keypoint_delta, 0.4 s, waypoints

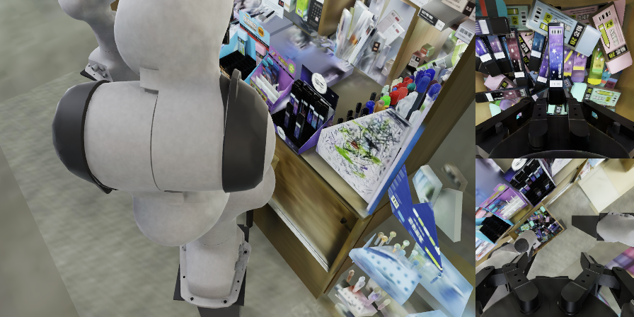R -24 495 707, 1 100 -3, -9 -3 -100, 85. L -67 1112 884, 6 100 4, -55 0 83, 22. Camera 925, 0 81 58, 100 0 0

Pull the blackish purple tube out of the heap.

L501522498513500476488499512
